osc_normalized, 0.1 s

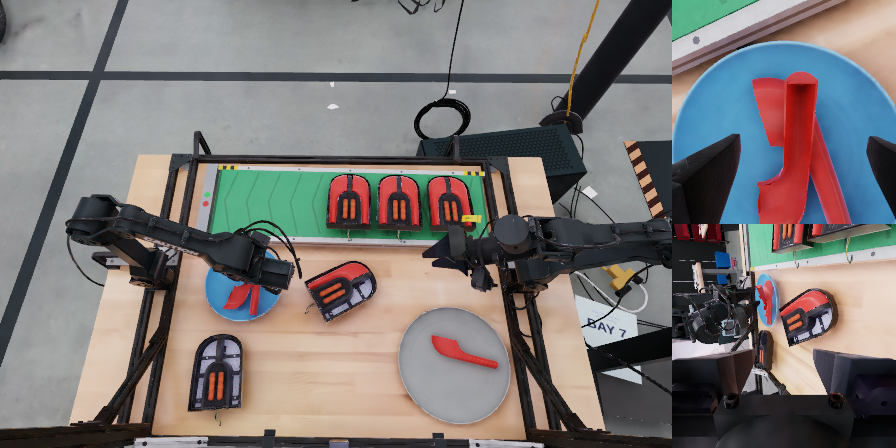R -4 -201 202, 0 87 -50, -1 -50 -87, 59. L 7 206 96, 31 5 -95, -37 -91 -17, 67. Camera -299 3 1034, 41 1 -91, 1 -100 0

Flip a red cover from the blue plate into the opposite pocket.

[0.000, 0.000, 0.000, 0.000, 0.000, 0.000, -0.50, 0.009, 0.003, -0.033, 0.002, 0.003, 0.000, -0.47]
